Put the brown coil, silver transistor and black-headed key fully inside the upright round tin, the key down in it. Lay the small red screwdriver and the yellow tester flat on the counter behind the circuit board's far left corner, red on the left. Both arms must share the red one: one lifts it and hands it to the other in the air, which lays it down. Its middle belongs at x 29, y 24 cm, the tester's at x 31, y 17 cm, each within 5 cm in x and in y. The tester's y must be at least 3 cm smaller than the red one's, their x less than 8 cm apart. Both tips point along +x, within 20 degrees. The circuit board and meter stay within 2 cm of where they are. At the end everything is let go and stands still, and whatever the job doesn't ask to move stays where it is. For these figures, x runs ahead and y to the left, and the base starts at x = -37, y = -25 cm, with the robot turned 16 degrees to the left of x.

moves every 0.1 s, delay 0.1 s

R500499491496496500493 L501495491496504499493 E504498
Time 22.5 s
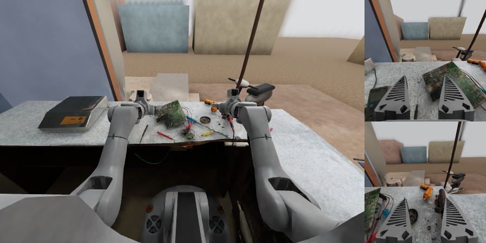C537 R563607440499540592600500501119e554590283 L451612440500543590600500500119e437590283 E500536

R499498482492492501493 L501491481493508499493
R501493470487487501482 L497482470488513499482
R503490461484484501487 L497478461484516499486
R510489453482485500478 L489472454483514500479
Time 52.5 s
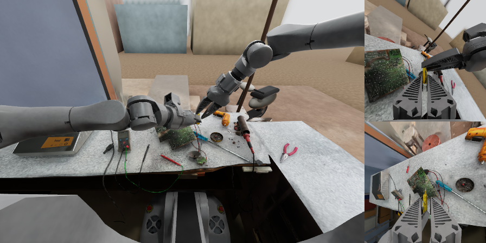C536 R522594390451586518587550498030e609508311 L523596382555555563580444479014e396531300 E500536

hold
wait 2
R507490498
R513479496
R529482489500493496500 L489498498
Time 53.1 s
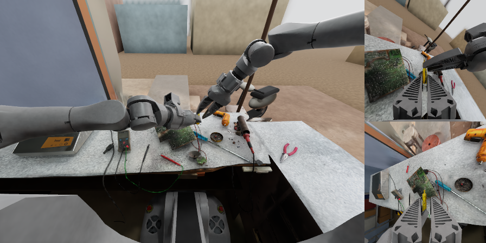C536 R524592390452586517587549498030e609508310 L522596382555555563580444479014e395530300 E500536

R542492482501487493500 L478496495
R548506479502483491500e505506497 L462495501499500502490
R548514478502482490500 L452493508499500504490
R548524474500482489506 L452497526500500509490
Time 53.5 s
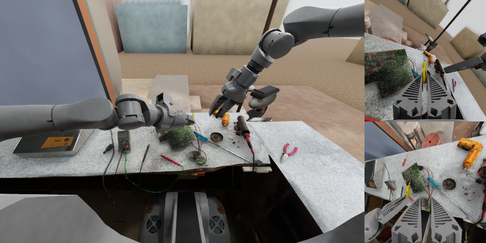C536 R542591383459591511591539517030e611507308 L512596380555557562581445479013e391526294 E500536

R548525474500481489506 L457502539500500512490
R547525473500481490506 L465502546500501512490
R547526471499481490500 L469503546500502512490
R546524472500481489500e514497486 L470503546500502513490
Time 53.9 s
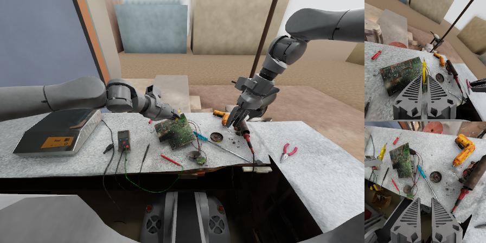C536 R563601374473596504588523542036e614511306 L495599395545566560588458480013e390520294 E500536

R546520475501481489500 L471502546500502513490e518497524
R544518478502481490500 L471503546500502513490e521498526
R543520478502481491500 L471508544499502513490
R539526480501483492505 L473508543499502513490
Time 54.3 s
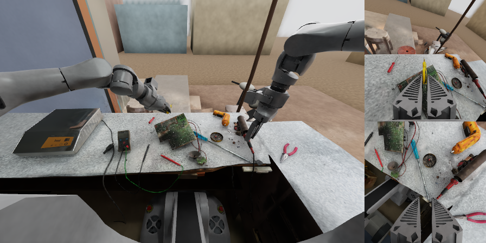C536 R584611364490599499576508565037e620512300 L482602413533574559594475478013e397518303 E500536

R535531483501486493505e514498478 L473506545499502513490
R528537486501490496500e512504482 L475513543499502512490
R522538493503493498500 L478519541499502511490
R515535494501496499500 L484530534499502508490
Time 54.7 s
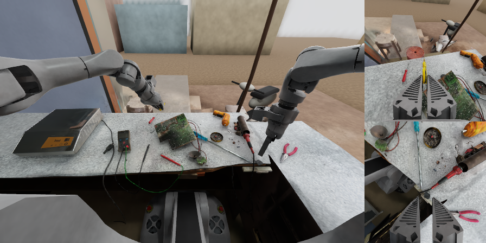C536 R599625357499600500564501577041e625513292 L469609430521580557597492476013e410515314 E500536

R509531491 L489537530500501506490e538514521
R504517496 L494544521500500504490e532521515
R501507498 L501550512
L504540507
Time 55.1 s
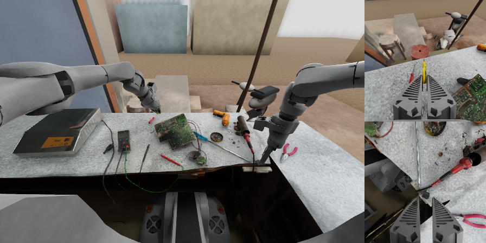C536 R602634355500600500562500578041e627517290 L463624441514581556597500475013e423519322 E500536

L504530505
L503515503
L503505501
L502499501
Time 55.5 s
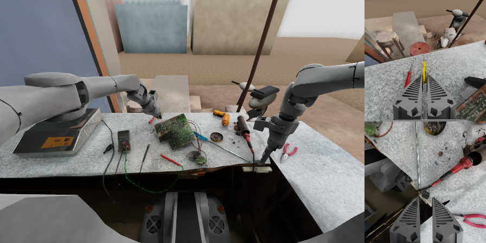C536 R602635355500600499562500578041e627517290 L463634443515582556597499476013e430525324 E500536

L502499501
L502499501
L502499502
hold
hold
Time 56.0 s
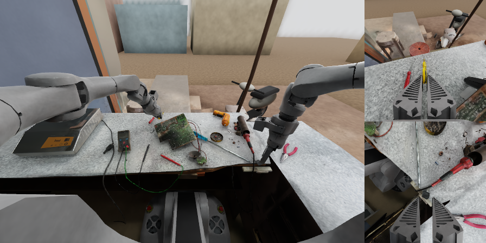C536 R602635355500600499562500579041e627517290 L464634443515582556597499475013e430525324 E500536

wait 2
R499507502501502500500 L500504500500501501490
R498513504501504500500 L500507500
R498515498499503501500 L500510499
R500514496 L500510499
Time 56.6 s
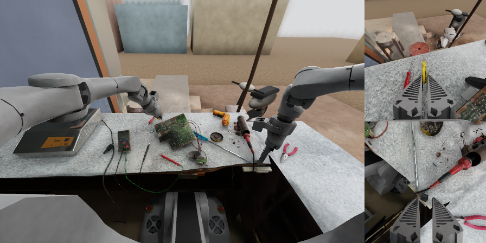C536 R602637357500600501564499577041e626519291 L464635443515582556597500475013e431525324 E500536

R499511498 L499509499
R499508498 L499508500
R498504498 L499506500
R499501498 L500505499
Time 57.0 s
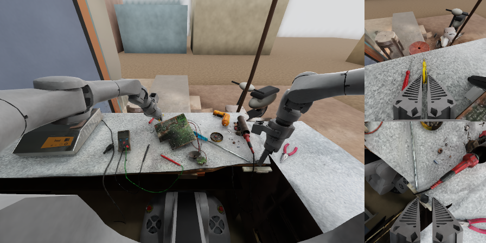C536 R602641356500600500564500577041e626520291 L464638443515582556597500475013e432527324 E500536

L500504499
L499504500
L499502500
hold
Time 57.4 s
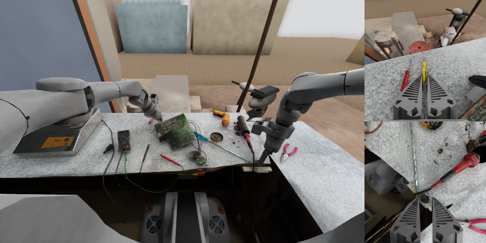C536 R602641356500600500564500577041e626520292 L464640443515582556597500475013e433527324 E500536

hold
hold
R499501499 L500501500500500500505
R499502499
R499503499
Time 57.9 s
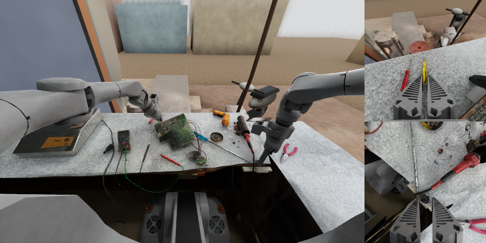C536 R602641356499600500564500576041e626520291 L464640443515582556597500475013e433528324 E500536

R500503499
R500502500501500499495 L500500500500500500519
R501501501501500499495 L500500500500500500519
R500501499500500500490 L500500500500500500512
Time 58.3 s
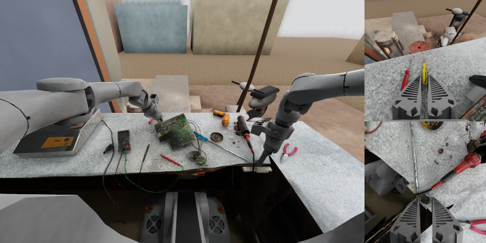C536 R601642356500600501565500576038e626521291 L464640443515582556597500475025e433528324 E500536

R501501500500500500490
R501501500500500500490
R502500501500500500490
R501500501500500500490
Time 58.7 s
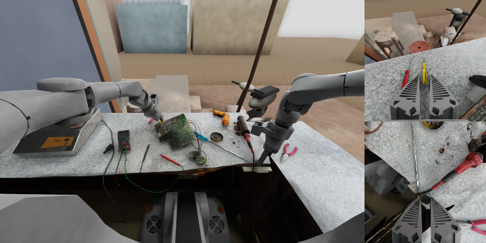C536 R601642356499600501565500576027e626521291 L464640443515582556597500475031e433528325 E500536

R500500500500500500495
R500500499500500500495
R505499496500500500495 L498493495
R509498493500500500505 L497485490
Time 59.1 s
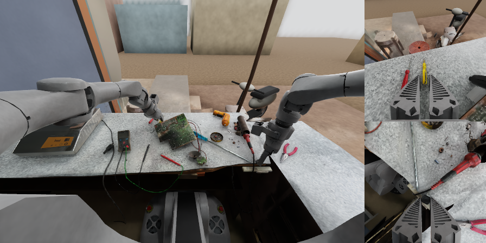C536 R602642356499600501565500576027e626521291 L464640443514582556597501474031e432527324 E500536

R508491494 L493473486
R503485498 L490464486
R501470501 L486457486
R501460501 L485453486
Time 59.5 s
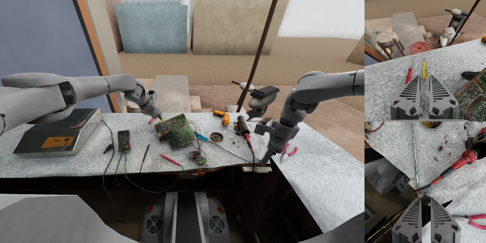C536 R604638354499600500565500576027e628519289 L462630437515582556597500474031e420523320 E500536

R492455511501499499500 L485453487
R484456520 L486456488
R471473530501497500500 L489466491e481492487
R465489536502497500500 L492474494e487496490
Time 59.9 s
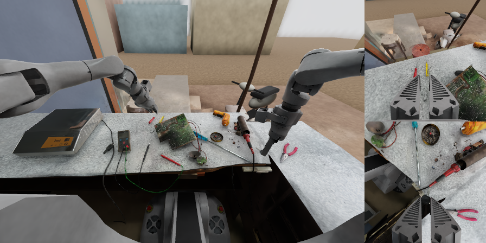C536 R599623359500600501564499577027e625513292 L457613432515581556597500474031e410516315 E500536

R461502535501497500500 L494492493
R462506535500497500500e466497538 L497498496
R461510535500497500500e463501537 L500498499
R461511538501496499500 L501498499
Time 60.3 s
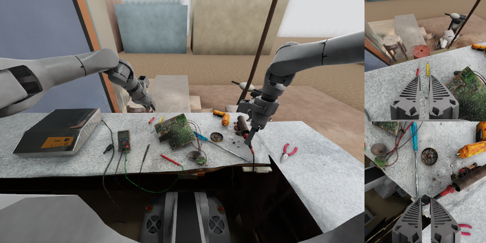C536 R585622374499600503561498579027e614512306 L455609431514582556597501474031e408516313 E500536

R461516535501497499500 L501498499
R461520533500497500500
R463521531
R465521532500497500500
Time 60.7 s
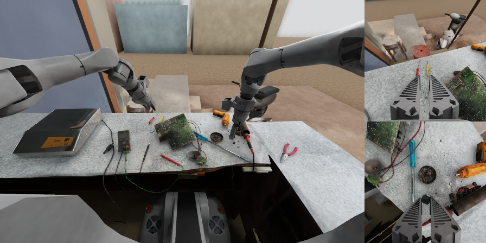C536 R571628389499600504558497581027e599517318 L455609431514582556597500474031e407516313 E500536

R471517524
R477513517
R488507508
R495503502
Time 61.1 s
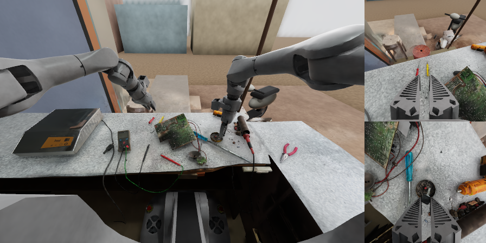C536 R561634398499600505557497582027e585524323 L455609431515582556597500474031e407516313 E500536

hold
hold
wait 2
R496506503
R493512506500499499500
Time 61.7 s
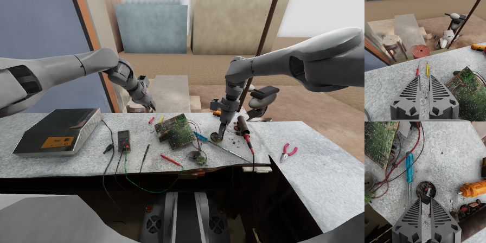C536 R560634399499600505557497582027e583526324 L456609431515582556597500474031e407516313 E500536

R494514503
R497514500
R501511499
R501508500
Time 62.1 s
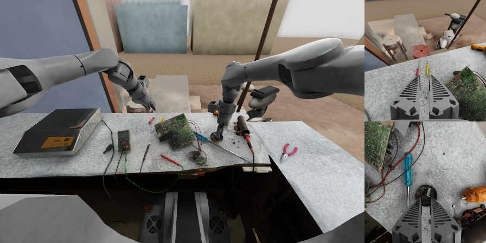C536 R558639400500600504556496583027e579530324 L456609431515582556597500474031e407516313 E500536

R501505500
R501504500
R501502500
hold
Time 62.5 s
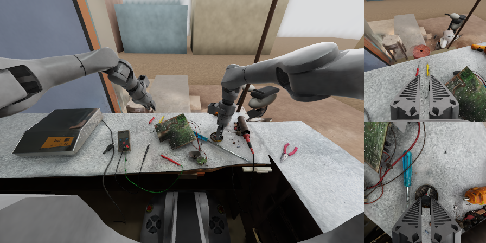C536 R558641400500600504556497583027e578531324 L456609431515582556597500474031e407516313 E500536

hold
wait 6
R500500500500500500514
R500500500500500500508
hold
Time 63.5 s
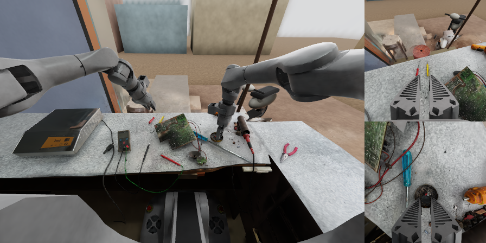C536 R559641400500600504556496583033e578531324 L456609431515582556597500474031e407516313 E500536

hold
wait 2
R500488500
R500475500
R504459502501503501500
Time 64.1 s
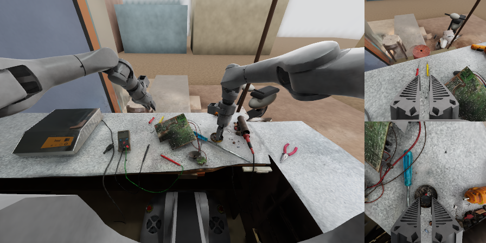C536 R558639399500600504555496583035e579529324 L456609431515582556597500474031e407516313 E500536

R506450503502506502500
R517453506504515504495
R525460508505523505495
R534469507505527505494
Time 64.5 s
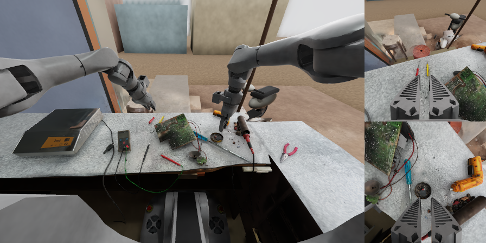C536 R563623401498600508567496574031e586520323 L456609431515582556597500474031e407516313 E500536

R534475507505528506500
R535479505504528506495
R535482503504527506500
R528488501503521504500
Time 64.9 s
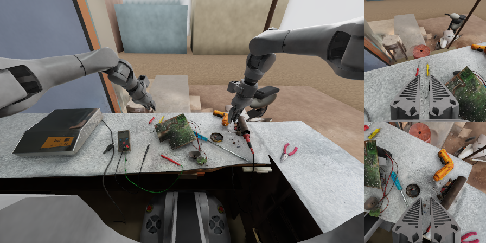C536 R574612405495598517590497544025e594519320 L456609431515582556597500474031e407516313 E500536

R523493499501515503500
R510496499500508502500e508493495
R504498500e505492497
R499492506
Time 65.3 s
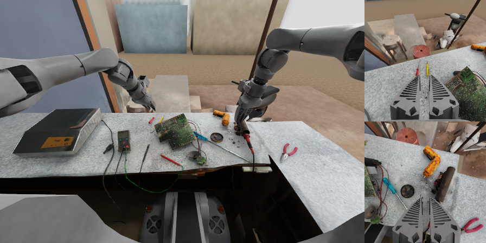C536 R582611403495598519596499527024e599519318 L456609431515582556597500474031e407516313 E500536

R496494504
R497496502
R497496502
R498497501
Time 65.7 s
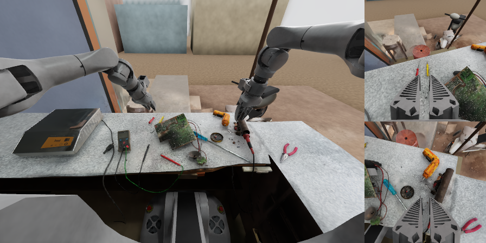C536 R582610404495598520596499527024e599518318 L456609431515582556597500474031e407516313 E500536

R498498501
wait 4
B501502506
B500502512
B499502516
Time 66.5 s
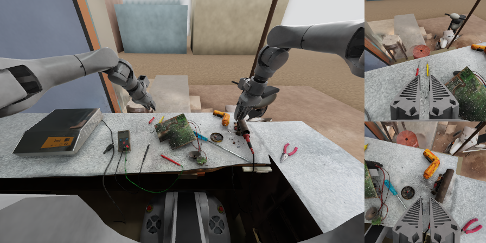C536 R581609405495598520596500527024e599518318 L455609431514582556597500475031e407516312 E500536

B498503519
B497503520
B496503520
B496503520
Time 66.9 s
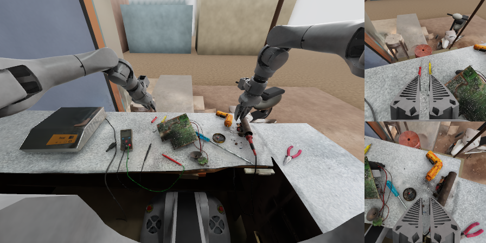C535 R575608407495598520596500528024e595516320 L449607432514582556597500476031e403514313 E500536

B495503520
B495503520
B495503520
B495504520
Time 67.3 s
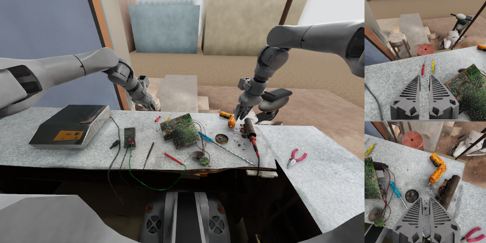C536 R581604409495598520596500527024e600513323 L455604435514582556597500475031e408510317 E500536

B495504520
B495504520
B494503520
B494503520
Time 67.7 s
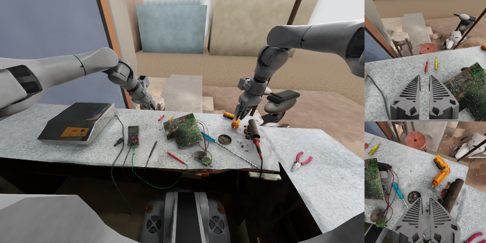C537 R579611404495598520596500527024e598520317 L454611429514582556597500475031e406518311 E500536

B494503520
B495503520
B495504520
B495504521
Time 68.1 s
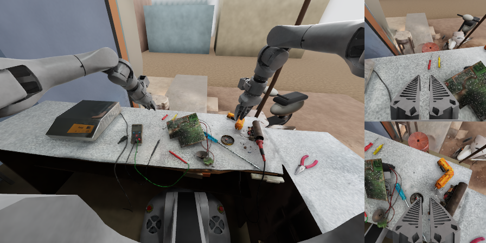C536 R583604405495598520596500526024e601512318 L457604431515582556597500474031e409510313 E500536

B495504521
B495504520
B496503514
B497503509
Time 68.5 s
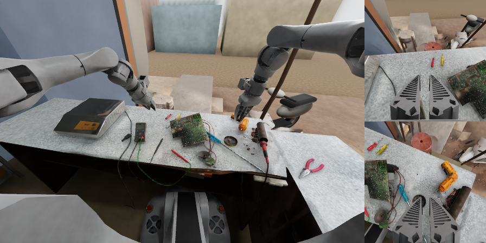C536 R583604405495598520596500526024e601512318 L458604431515582556597500474031e409510314 E500536

hold
hold
hold
hold
